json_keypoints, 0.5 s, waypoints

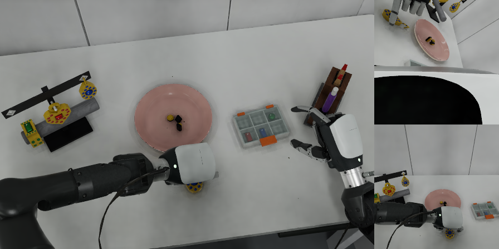R 438 -253 138, 40 86 -31, 68 -5 74, 69, tips -63 108 176, -56 199 166, -41 122 106, -58 127 97, -85 124 93. L 389 -11 23, 20 0 -98, 3 -100 1, 67, tips -4 108 189, -5 196 181, 5 124 115, 23 129 113, 45 130 116. Camera -3 63 1093, 45 -7 -89, -14 -99 0
{"right": {"points": [390.5, -356.4, 175.0, 408.1, -250.6, 105.2, 468.1, -254.7, 170.4], "thumb": [-63.2, 107.8, 175.8], "index": [-56.2, 198.8, 165.6], "middle": [-40.6, 121.6, 105.6], "ring": [-58.4, 127.0, 97.1], "little": [-85.3, 124.1, 92.8]}, "left": {"points": [364.7, -10.6, 140.4, 390.2, -54.4, 23.2, 387.8, 32.5, 22.5], "thumb": [-4.1, 107.6, 189.0], "index": [-5.4, 195.6, 181.3], "middle": [4.7, 123.6, 114.6], "ring": [23.5, 129.3, 112.5], "little": [44.6, 130.1, 116.3]}}

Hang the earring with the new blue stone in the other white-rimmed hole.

{"right": {"points": [390.5, -356.2, 174.9, 406.9, -250.4, 103.9, 469.3, -254.7, 171.7], "index": [-56.2, 198.1, 165.8], "little": [-85.2, 124.1, 92.7]}, "left": {"points": [364.9, -10.7, 131.3, 390.0, -44.9, 13.9, 388.6, 24.5, 13.9], "thumb": [-4.4, 112.3, 188.5], "index": [-5.4, 190.8, 181.5]}}
